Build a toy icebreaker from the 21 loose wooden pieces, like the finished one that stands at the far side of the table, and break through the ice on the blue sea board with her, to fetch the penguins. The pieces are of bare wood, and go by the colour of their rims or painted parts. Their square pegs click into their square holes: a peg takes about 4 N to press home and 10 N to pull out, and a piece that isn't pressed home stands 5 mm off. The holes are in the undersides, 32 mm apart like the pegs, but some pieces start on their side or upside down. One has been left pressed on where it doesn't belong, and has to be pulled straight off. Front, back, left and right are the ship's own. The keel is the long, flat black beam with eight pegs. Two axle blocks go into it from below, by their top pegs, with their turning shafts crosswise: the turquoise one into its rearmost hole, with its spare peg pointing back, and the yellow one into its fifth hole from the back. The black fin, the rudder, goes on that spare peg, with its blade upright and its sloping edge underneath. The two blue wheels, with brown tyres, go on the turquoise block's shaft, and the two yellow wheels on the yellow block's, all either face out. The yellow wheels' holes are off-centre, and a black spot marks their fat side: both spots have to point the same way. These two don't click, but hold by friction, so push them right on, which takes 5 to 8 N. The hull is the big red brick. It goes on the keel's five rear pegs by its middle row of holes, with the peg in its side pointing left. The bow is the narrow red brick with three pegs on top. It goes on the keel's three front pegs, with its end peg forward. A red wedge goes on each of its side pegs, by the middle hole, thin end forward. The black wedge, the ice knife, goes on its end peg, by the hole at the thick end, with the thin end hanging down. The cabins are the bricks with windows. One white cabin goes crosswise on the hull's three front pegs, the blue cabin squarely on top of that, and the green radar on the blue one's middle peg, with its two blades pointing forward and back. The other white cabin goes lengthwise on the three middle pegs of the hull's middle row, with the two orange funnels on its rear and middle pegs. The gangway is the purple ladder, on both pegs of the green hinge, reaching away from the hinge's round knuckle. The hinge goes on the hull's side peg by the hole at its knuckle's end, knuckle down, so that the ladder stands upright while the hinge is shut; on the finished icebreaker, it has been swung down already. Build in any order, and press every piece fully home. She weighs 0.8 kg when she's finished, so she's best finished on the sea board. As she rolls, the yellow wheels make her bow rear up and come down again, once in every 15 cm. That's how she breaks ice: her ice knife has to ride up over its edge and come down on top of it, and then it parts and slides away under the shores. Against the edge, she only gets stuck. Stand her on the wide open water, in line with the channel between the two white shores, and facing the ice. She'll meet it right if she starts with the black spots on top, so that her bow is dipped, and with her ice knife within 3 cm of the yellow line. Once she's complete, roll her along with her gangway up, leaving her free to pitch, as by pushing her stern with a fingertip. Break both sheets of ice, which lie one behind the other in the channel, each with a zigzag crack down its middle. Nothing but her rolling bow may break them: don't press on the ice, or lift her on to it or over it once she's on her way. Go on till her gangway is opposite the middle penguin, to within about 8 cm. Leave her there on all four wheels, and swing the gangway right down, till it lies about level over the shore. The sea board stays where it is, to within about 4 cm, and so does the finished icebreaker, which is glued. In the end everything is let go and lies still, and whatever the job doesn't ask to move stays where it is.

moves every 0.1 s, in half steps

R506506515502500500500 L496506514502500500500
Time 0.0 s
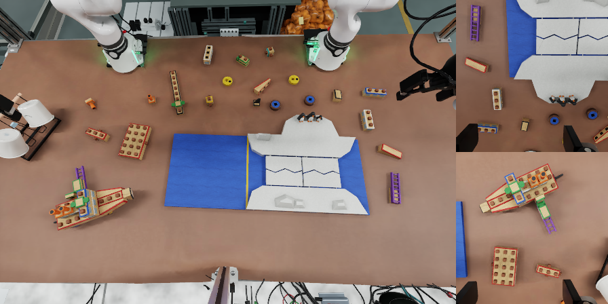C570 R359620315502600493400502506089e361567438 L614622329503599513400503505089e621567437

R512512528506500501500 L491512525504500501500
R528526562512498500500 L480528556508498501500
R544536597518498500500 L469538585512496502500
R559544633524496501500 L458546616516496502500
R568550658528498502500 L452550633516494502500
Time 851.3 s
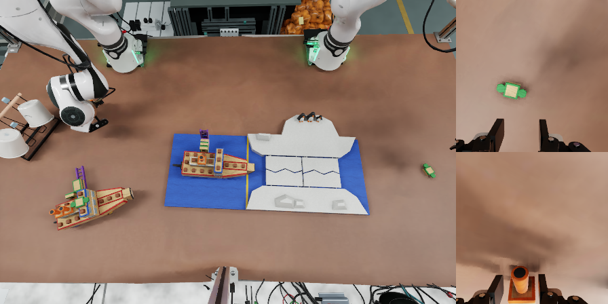C570 R329730393463574556417500445040e361577415 L705694318500600500443500582040e646582414

hold
hold
hold
hold
R502498502500498500460
R500498502500500500460
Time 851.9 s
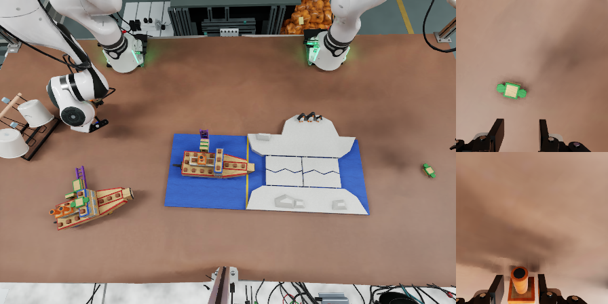C570 R329730392462574556417500444032e361577415 L705694318500600500443500582040e646582414

R500498502500500500460
R500498502500500500475
R500498502500500500483
R500498502500500500483
R500498502500500500483
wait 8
R502482500
R502466500
R515446482497498492490
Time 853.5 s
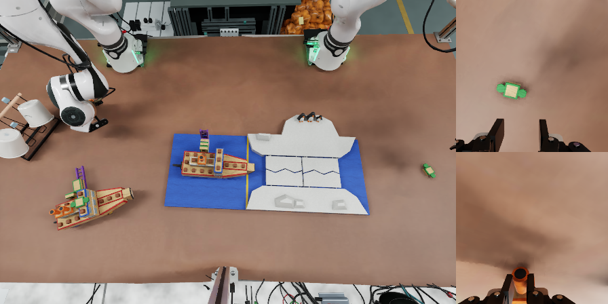C570 R329729393462573556417500444017e362576416 L705694318500600500443500582040e646582414

R529428462496496483490
R556428429492494471490
R583432406491492459490
R612442388488490450490
R629450378489488446490
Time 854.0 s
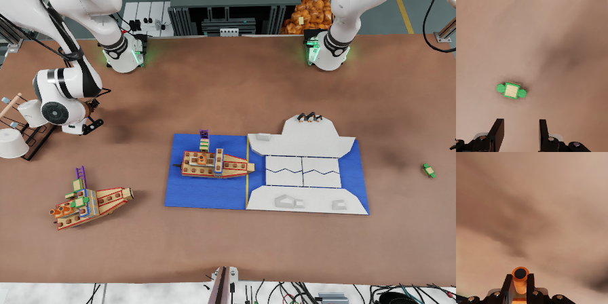C570 R339718379473582550421510440017e362572424 L705694318500600500443500582040e646582414

R641456380487486444490
R647458382488484442490
R639462397487484446490
R627464410488484450490
R604470431489488460490
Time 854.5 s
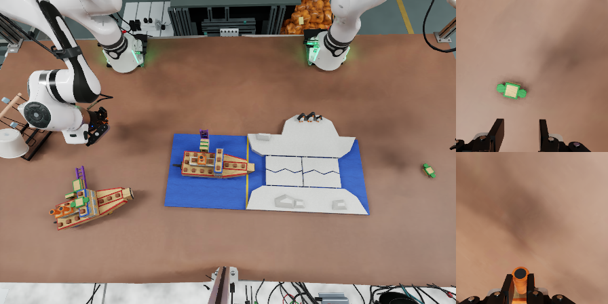C570 R361712361493591541432526432017e363571425 L705694318500600500443500582040e646582414

R587476449492490467490
R587476471491490464490
R597472487487488460490
R599466497484488455490
R596462503479488457490
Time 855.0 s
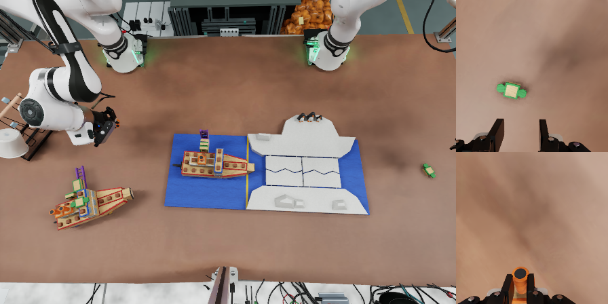C570 R378707356511593536444536425017e364571427 L705694318500600500443500582040e646582414

R585464495479490461490
R577468484478490465490
R590466458475490460490
R610462434472488454490
R633456413467484447490
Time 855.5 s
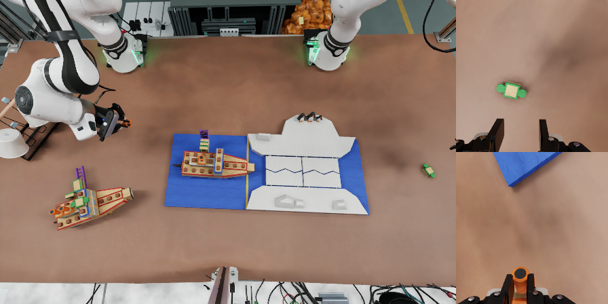C570 R394701353531591527459538417017e364569432 L705694318500600500443500582040e646582414

R649450399463482445490
R658446386459482442490
R661450380457482442490
R660454376455484444490
R658458374455486444490
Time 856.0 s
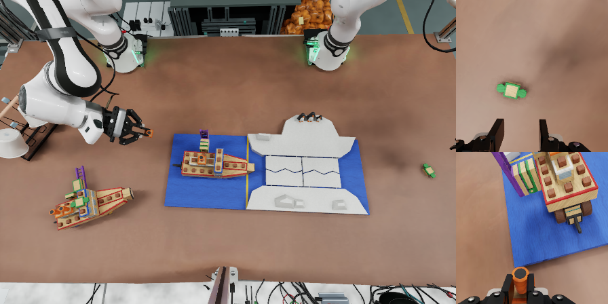C570 R419691339556582512480528406017e366570430 L705694318500600500443500582040e646582414

R652460375456488448490
R648462376456488450490
R628466388459492456490
R610470398465494461490
R582480416472498470490
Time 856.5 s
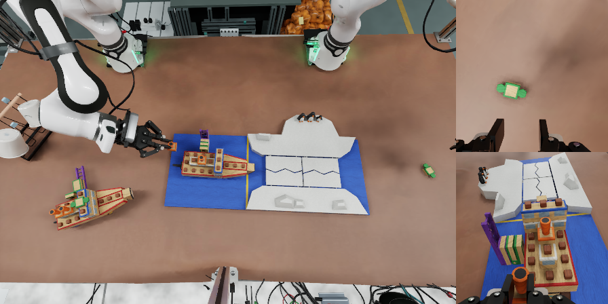C570 R444683323577564501494509401017e369574420 L705694318500600500443500582040e646582414

R560484429479502477490
R538488444486504484490
R522492455489504490490
R513492461491506493490
R511492465493506493490
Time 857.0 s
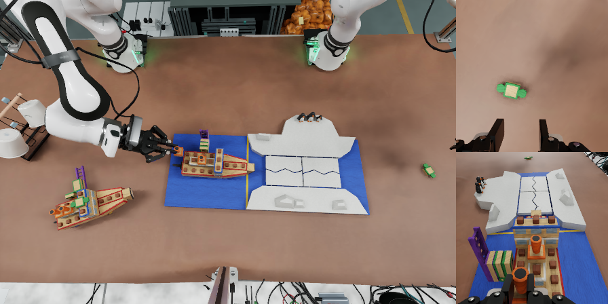C570 R450682318581558499497502400017e370577416 L705694318500600500443500582040e646582414

R510494469493506493490
R510496469495506493490
R507498475495504495490
R505500480
R502500488
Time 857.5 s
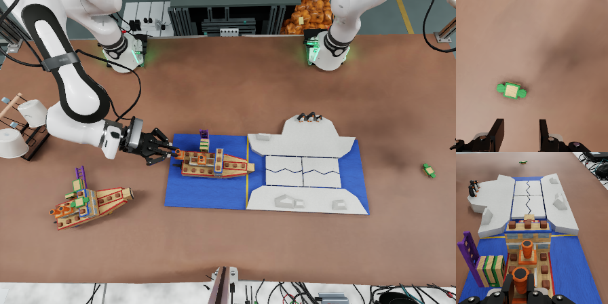C570 R451681315583556495494500400017e370578415 L705694318500600500443500582040e646582414

R499500494
hold
hold
R501498504
R501498504
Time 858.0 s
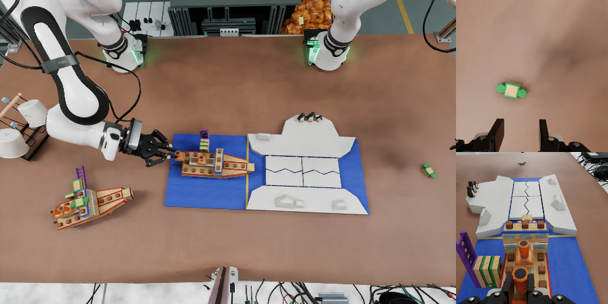C570 R451682314583556495494499400017e370578414 L705694318500600500443500582040e646582414

R499498504
R499498504
R497498504
R497498504
R497498504
R516502502
R532506500
R557512499
R575520496
R566530493
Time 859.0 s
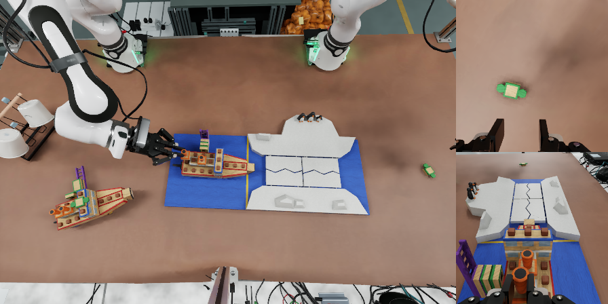C570 R457682315583556495495498400017e371578414 L705694318500600500443500582040e646582414

R548540488504502501490
R524534487
R510524485
R506512485
R506506487
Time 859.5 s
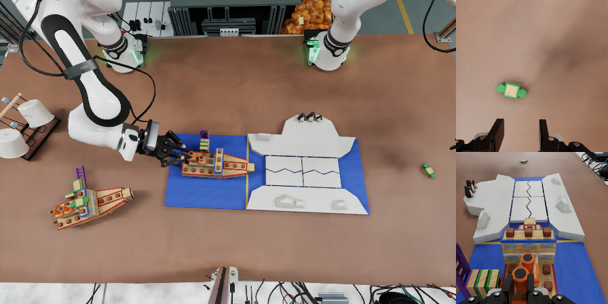C570 R462686315583556496495499400017e373581411 L705694318500600500443500582040e646582414

R504504488
R503504492
R503506494
R503504496
hold
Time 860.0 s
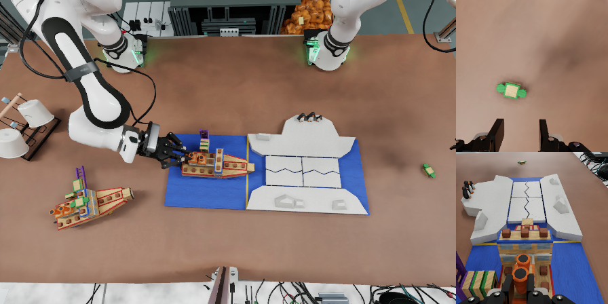C570 R462687314583556495494500400017e374582409 L705694318500600500443500582040e646582414

hold
hold
hold
hold
hold
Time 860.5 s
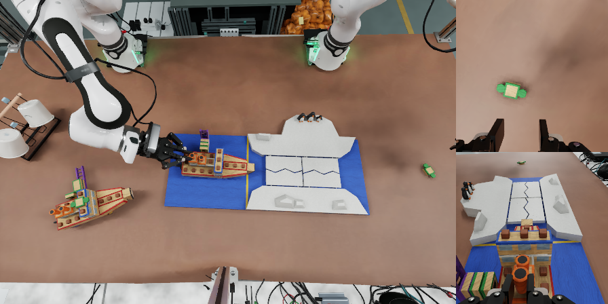C570 R463687313583556495494500400017e374582409 L705694318500600500443500582040e646582414

hold
R496500501
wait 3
R499500504
R499500504
R499502504
R499506504
R497510504
R497514504
R497520504
R497526504
R498524502
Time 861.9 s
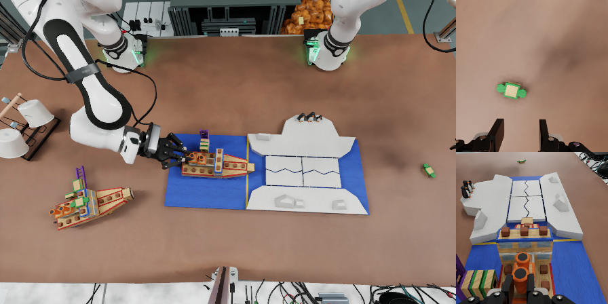C570 R463688313583556495494501400017e374582409 L705694318500600500443500582040e646582414

R498524502
R498526502
R498526502
R498526502
R498526502
R498526502
R499524504
